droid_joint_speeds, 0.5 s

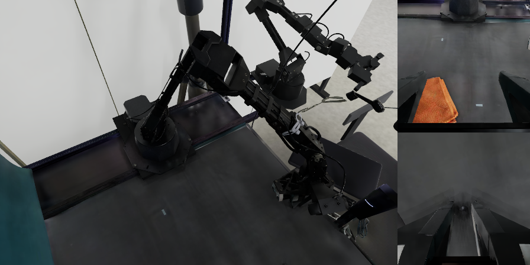R joints 40 26 11 -16 47 70, -257 -100 14, 8 22 -97, 94 -34 0, 14. L joints 0 -55 68 -2 -15 1, 0 182 275, 0 -98 -20, -100 0 2, 66. Camera 122 -2 712, -30 -52 -80, -86 50 0

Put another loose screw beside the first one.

[0.00, 0.00, -0.01, 0.00, 0.02, 0.00, 1.00, 0.00, 0.00, 0.00, 0.00, 0.00, 0.00, 0.00]
